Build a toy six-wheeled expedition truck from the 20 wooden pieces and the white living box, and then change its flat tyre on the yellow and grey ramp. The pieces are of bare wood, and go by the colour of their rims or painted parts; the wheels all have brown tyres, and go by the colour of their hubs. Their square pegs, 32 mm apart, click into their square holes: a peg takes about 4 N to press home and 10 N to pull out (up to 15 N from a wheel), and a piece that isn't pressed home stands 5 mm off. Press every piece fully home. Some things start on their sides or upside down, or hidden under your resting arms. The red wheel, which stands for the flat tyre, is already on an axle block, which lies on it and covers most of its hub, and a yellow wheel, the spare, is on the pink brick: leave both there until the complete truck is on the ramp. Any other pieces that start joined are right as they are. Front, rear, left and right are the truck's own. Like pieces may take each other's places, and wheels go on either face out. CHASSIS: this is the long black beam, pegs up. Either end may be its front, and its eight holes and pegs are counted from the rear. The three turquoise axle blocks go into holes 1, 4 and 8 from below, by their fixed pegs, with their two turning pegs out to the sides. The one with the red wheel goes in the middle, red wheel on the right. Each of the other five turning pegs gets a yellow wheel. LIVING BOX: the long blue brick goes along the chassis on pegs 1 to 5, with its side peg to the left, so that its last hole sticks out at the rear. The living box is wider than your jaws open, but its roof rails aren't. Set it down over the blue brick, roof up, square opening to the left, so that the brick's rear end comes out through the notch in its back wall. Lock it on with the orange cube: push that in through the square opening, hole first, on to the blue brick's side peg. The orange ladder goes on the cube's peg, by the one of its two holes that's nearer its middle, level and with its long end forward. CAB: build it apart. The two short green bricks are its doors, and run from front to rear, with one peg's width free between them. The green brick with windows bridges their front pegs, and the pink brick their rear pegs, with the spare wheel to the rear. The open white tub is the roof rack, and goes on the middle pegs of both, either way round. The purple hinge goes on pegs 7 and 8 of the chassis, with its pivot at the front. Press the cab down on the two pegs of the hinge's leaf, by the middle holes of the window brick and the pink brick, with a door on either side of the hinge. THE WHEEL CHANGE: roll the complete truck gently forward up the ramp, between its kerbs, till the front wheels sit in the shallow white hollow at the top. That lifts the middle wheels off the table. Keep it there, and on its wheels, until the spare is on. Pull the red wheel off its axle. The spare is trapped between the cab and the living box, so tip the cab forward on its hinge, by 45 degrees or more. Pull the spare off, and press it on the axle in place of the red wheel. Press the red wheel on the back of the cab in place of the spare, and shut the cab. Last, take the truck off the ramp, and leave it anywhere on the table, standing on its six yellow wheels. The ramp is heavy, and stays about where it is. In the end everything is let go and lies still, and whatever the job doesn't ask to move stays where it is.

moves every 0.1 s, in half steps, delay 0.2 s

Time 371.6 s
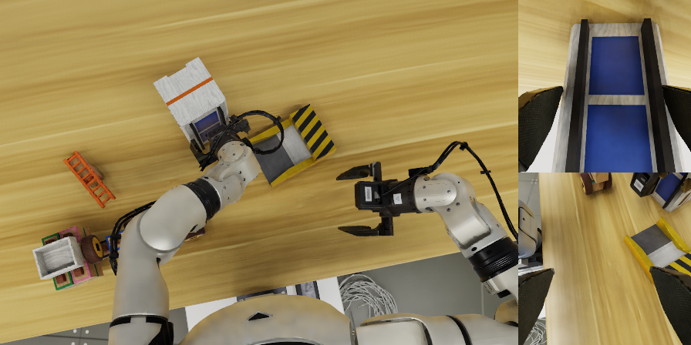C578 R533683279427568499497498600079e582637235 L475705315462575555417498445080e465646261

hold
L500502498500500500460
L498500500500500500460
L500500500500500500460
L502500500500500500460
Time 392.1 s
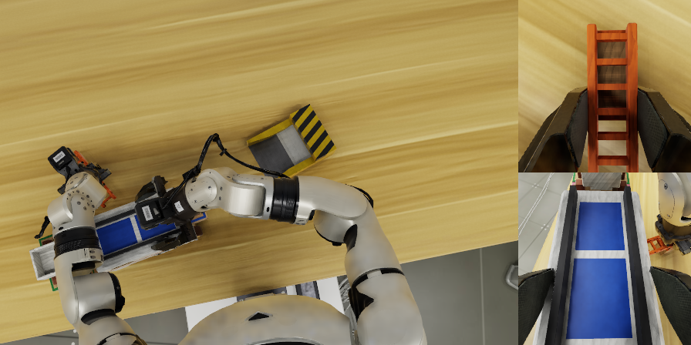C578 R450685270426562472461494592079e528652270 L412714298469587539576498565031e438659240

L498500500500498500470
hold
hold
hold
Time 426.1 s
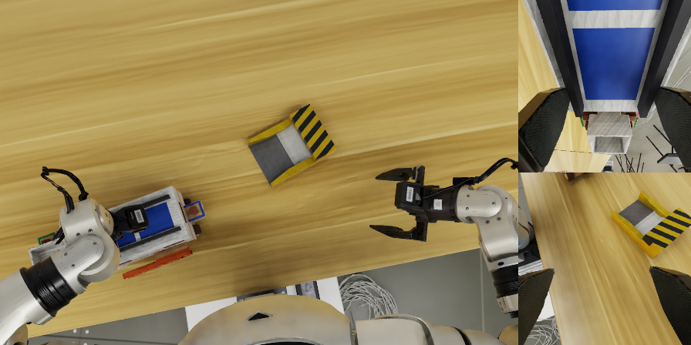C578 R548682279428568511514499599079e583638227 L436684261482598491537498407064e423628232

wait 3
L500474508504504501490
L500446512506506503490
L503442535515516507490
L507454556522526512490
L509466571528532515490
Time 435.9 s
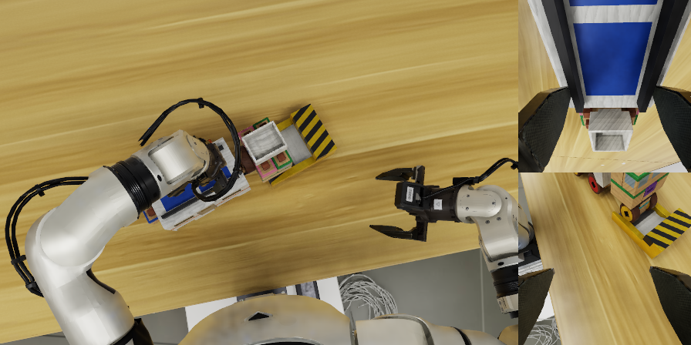C578 R548682279428568511514499599079e583638227 L480682293517597517451493587064e450614260

L524498513
L522498510
L519500508
L517500507
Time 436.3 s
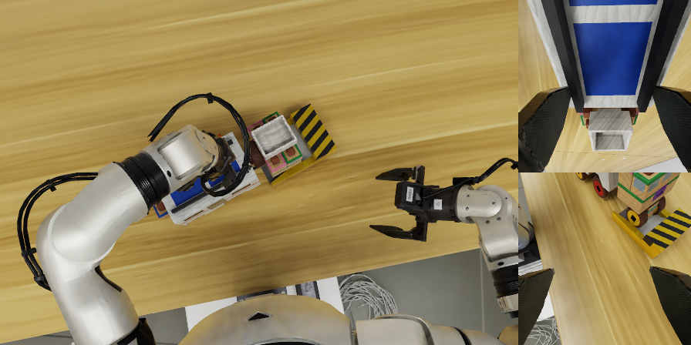C578 R548682279428568511514499599079e583638227 L485681296520596518451494587064e453614261

L515502507
L511502504
L506500501
hold
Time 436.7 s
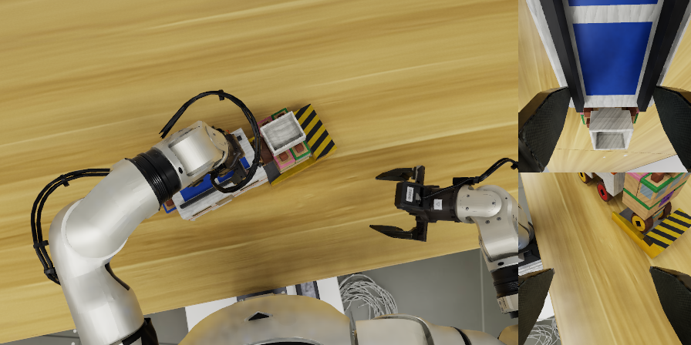C578 R548682279428568511514499599079e583638227 L488681297521596519452493587064e455615262

hold
hold
R471504505500502502484
R441508511502506502484
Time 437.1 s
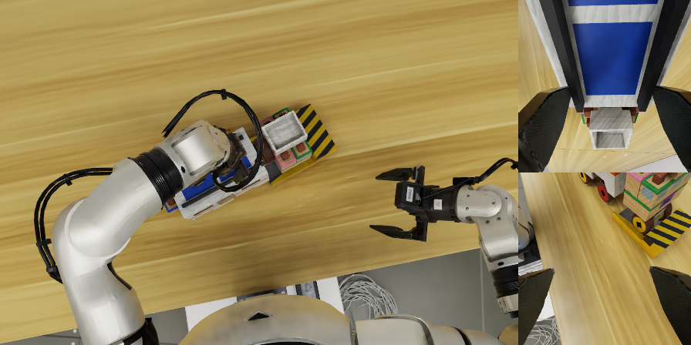C578 R548682279428568511514499599079e583638227 L488681297521596519452493587064e456615262

R420512513501506504491
R427520506504518509500
R437528500508530514500
R440534497511538516500
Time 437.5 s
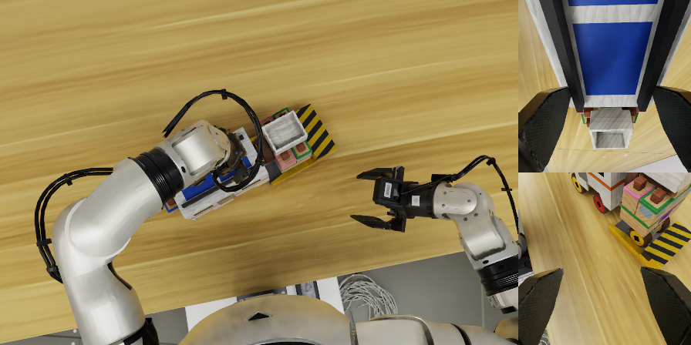C578 R537684282427566517519496598063e582641228 L488681297521596519452493587064e456615262

R437534500514538513500
R433542497512534512500
R430548493510530512500
R445540491509522508500
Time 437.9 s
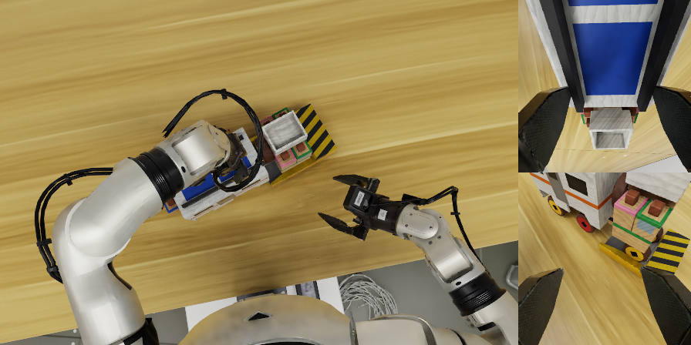C578 R528689282427557537541493591063e580648224 L488681297520596519452493587064e456615262

R443540487507520507500
R437542488508522510500
R437542488508520512500
R435544488508518512500
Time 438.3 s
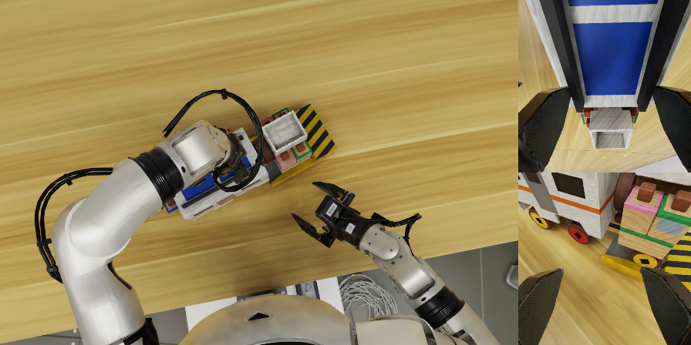C578 R519696282432551553557491582063e573658220 L488681297520596519452493587064e456615262

R431544487508516514500
R425546486508516514500
R446530485506508509500e448528486
R450528486508506510500e453522491
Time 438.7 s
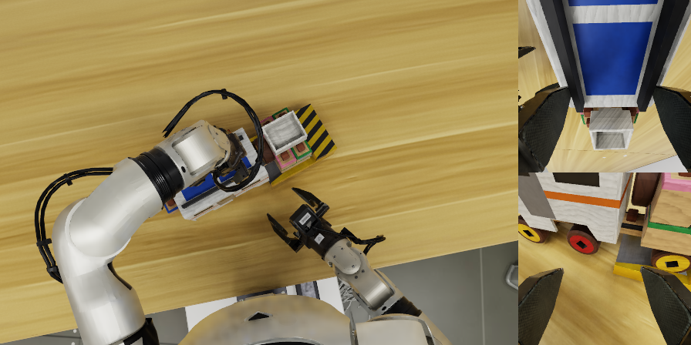C578 R508706281438542566570493571063e562667216 L488681297520596519452493587064e456615262

R451524491510506514500
R447528488508506514500
R450520486508502514500
R456514485506500511500
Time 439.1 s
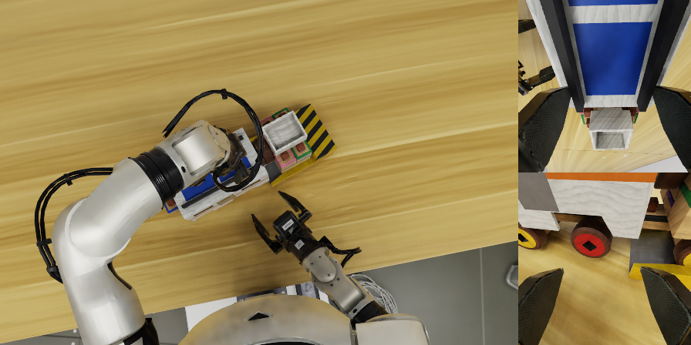C578 R502712281441536572576494565063e553671216 L488681297520596519452493587064e456615262

R462508487504498509500
R469504492506498511500
R473504495509498516500
R476504497511498518500
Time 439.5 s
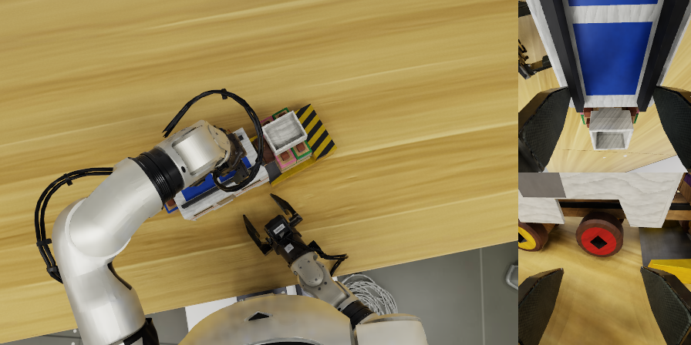C578 R499715281442532575578494563063e548673218 L488681297520596519452493587064e456615262

R480504498509500518500
R484504499509502518500
R482502497507500516500
R483500493504498511500
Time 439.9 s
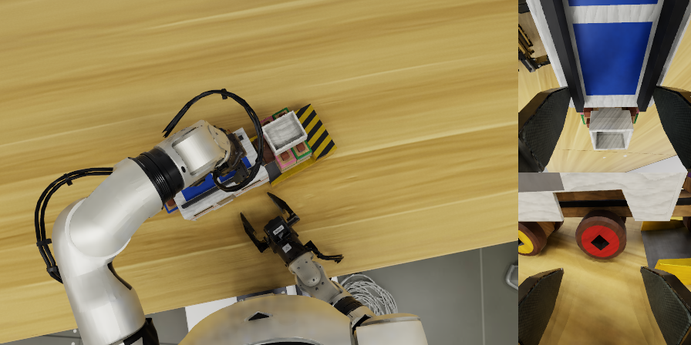C578 R498717282441524577579497561063e545675221 L488681297520596519452493587064e456615262

R483496491501496506500
R481492490501496504500
R479490492501496504500
R479490492501494504500
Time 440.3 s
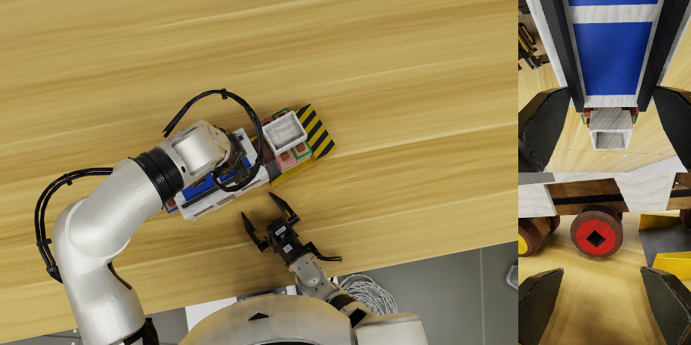C578 R499719283442520579580498560063e543676223 L488681297520596519452493587064e456615262

R480492490501494504500
R483494491499494504500
R489496494
R493496497
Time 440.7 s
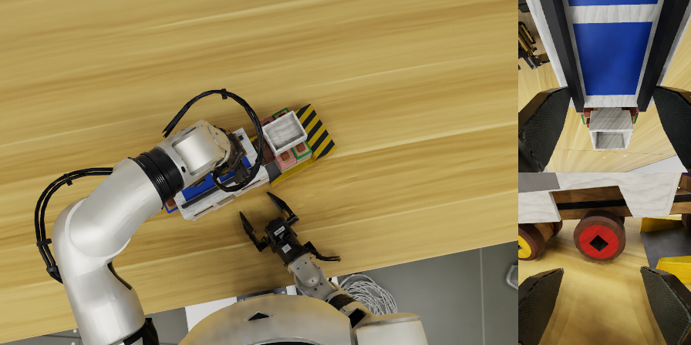C578 R498718283441519578580499560063e543676223 L488681297520596519452493587064e456615262

hold
hold
hold
hold
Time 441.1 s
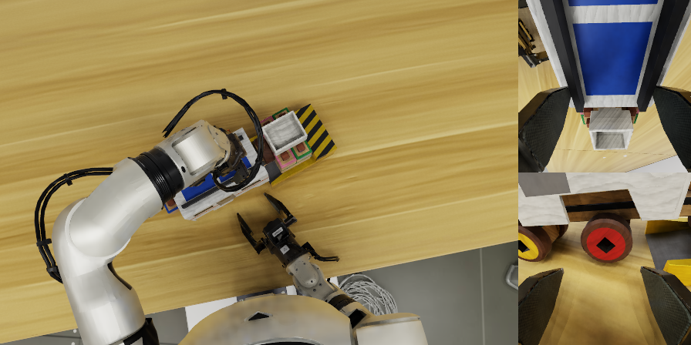C578 R496717282440518577579500562063e542676223 L488681297520596519452493587064e456615262

R491498515
R483498527500502500500
R482498531
R492502521
R499502518
R496500520
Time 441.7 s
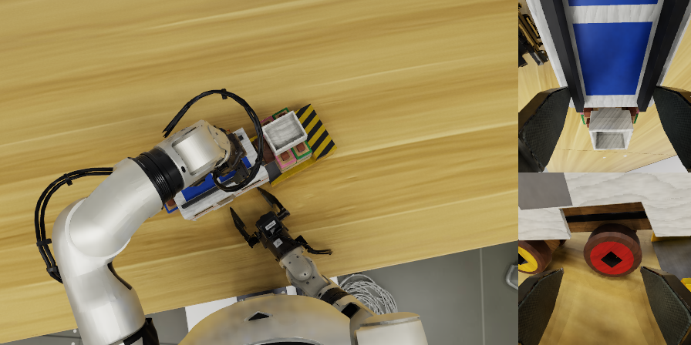C578 R493717285439518577578500562063e541676226 L488681297520596519452493587064e456615262

R494500521
R497502516
R499502516
R497500518
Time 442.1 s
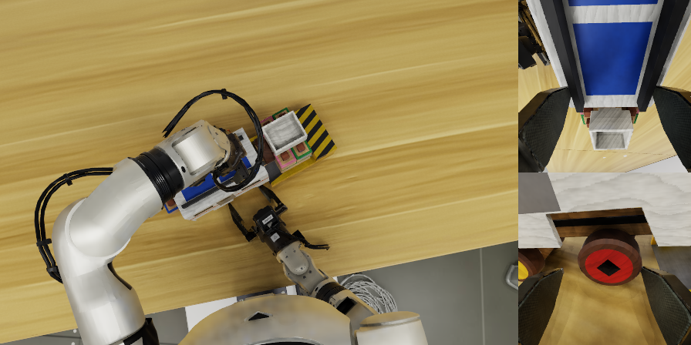C578 R492717288439519577579500562063e539676228 L488681297520596519452493587064e456615262

R494496519
R497498518
R500500512
R500500508
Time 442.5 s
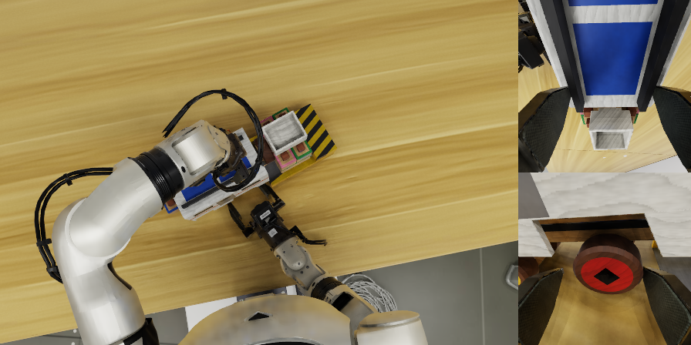C578 R491717290440519577579500562063e538676230 L488681297520596519452493587064e456615262

R501498506
R501496506
R501496506
R503496507
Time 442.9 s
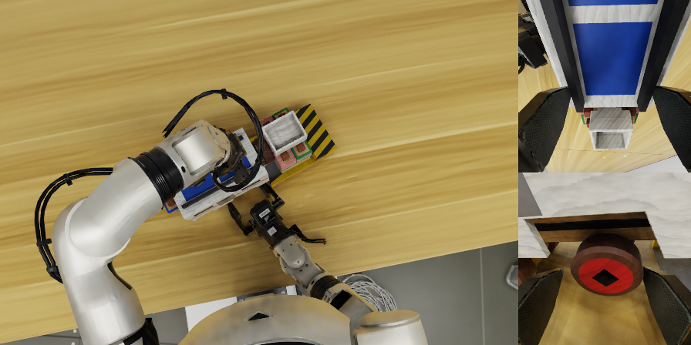C578 R491717290440519577579500561063e538676230 L488681297520596519452493587064e456615262

R501496506
R499498504
hold
hold
hold
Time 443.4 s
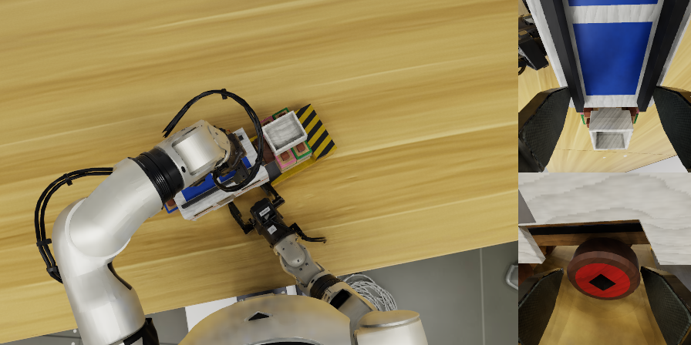C578 R491717291440519578579500561063e538676231 L488681297520596519452493587064e456615262

hold
hold
R500500500500500502460
R500500500500500502460
R498500500500500500460
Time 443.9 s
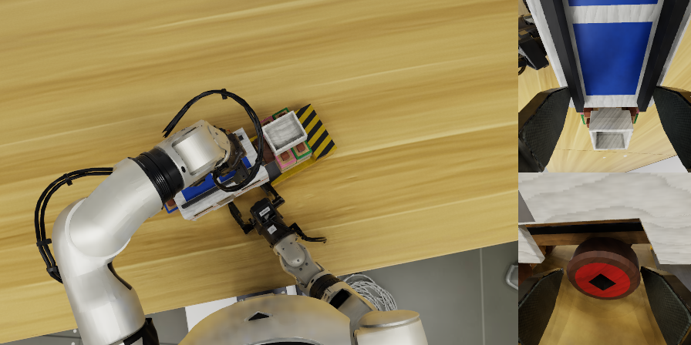C578 R491717291440519578579500561058e537676231 L488681297520596519452493587064e456615262

R500500500500500500460
R498498500500500500460
R498498500
R500500500
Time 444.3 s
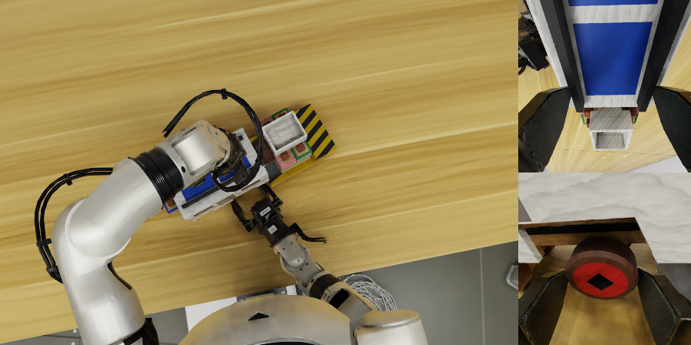C578 R491717291440518578579500561052e537676231 L488681297520596519452493587064e456615262

hold
hold
L496504501500500502490
L492508500
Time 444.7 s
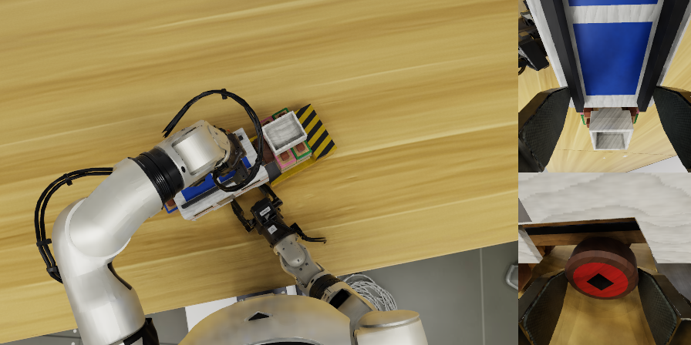C578 R491717291440519578580500561052e537676231 L488681297520596519452493587064e456615262

R503500496503500494490 L490510500501500504490
R503500493506500489490 L488514500501498506490
R506500491509500483490 L487512502501498506490
R504500489510500481490 L485512501501498506490
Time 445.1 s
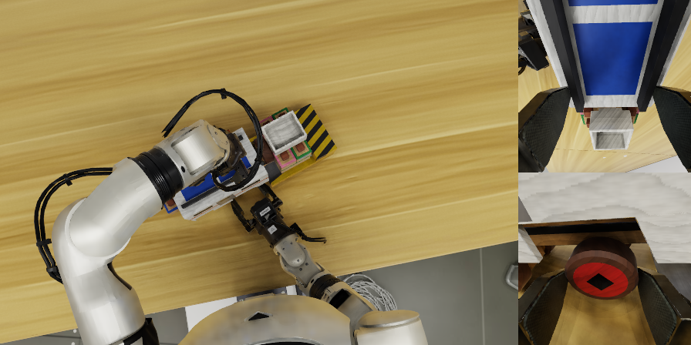C578 R491717291441519578580499560052e538676230 L488681297521596518452494587064e456615262

R505500485509500483490 L486512499499498506490
R507500485509500483490 L486512499501498506490
R505498487508498489490 L485512501501498506490
R502498488505498495490 L485512501501498506490
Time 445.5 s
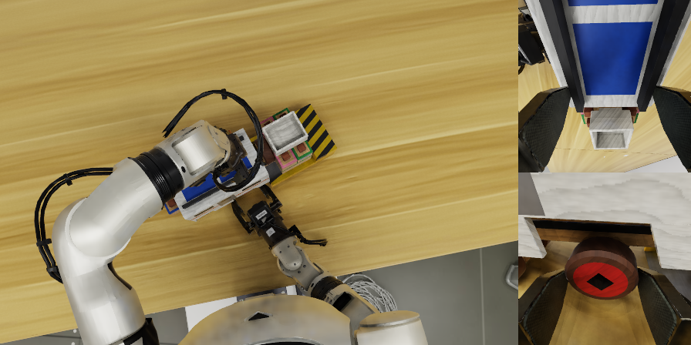C578 R492717291444521580579488559052e539676229 L488681297521596518452494587064e456615262

R502498490 L485510503503498507490
R502498490 L487510504503500507490
R502498490 L485510503503498507490
R502498490 L485510503503498507490
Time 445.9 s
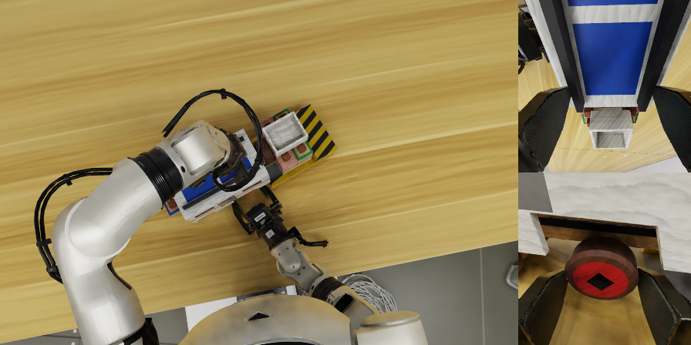C578 R492717290444521580579483559052e539676229 L488681297521596518452495587064e456615262

R502498490 L485510503503498507490
R502498490 L485510503501498506490
R502498490 L485510505501498506490
R502498490 L485510503501498506490
R502498492 L487510502501500506490
R502498492 L487510502501500506490
R502498490 L487510502501500506490
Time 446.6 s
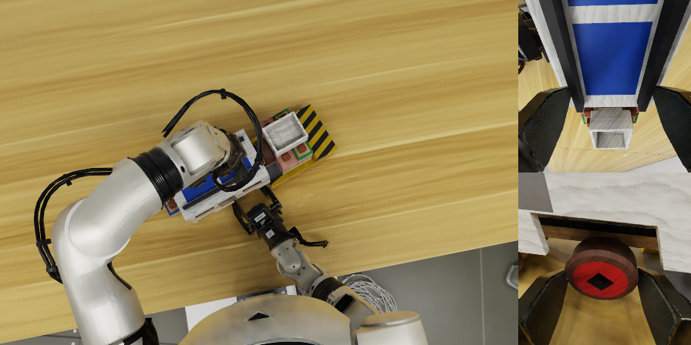C578 R492717290444521580579483559052e539676228 L488681297521596518451495587064e456615262

R504498489 L485510505503500507490
R505498487 L484508507504498509490
R505498485 L484508507504498509490
R504500489 L484508507503498507490
R502500490 L485508505503498507490
R499500494 L485508505503498507490
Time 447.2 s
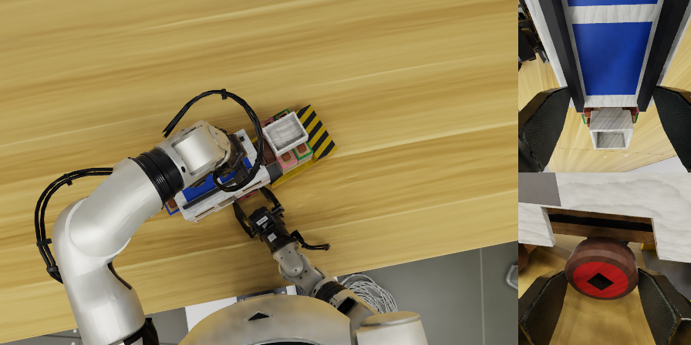C578 R493717289444521580579483559052e540676227 L488682297521596518452495587064e456615262

R501500496 L485508505503498507490
R501500496 L485508505503498507490
R501500496 L485508505503498507490
R501502496 L485508505503498507490
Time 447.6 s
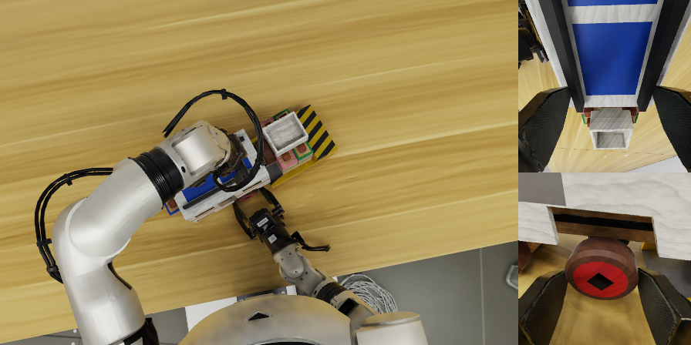C578 R493717288444521580579483559052e540676227 L488682297521596518452495587064e456615262

R501504496 L484508507503498507490
R502502498 L485508505503498507490
L485508505503498507490
L485508505503498507490
L485508505503498507490
L483508505503498507490
L485508505503498507490
R509502487 L491506502501498504490
R517502475 L498504498500500502490
R526498472 L498504498
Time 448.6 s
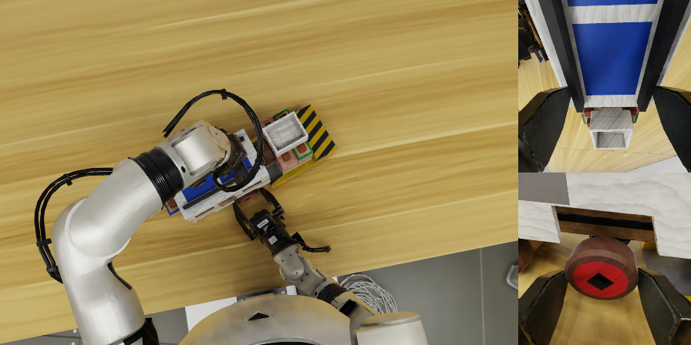C578 R494717287444521580579483559052e542676226 L488682297521596518452495587064e456615262

R530492479 L498504498
R534488494 L496504499
R531488506 L496504499
R528490514 L496504501
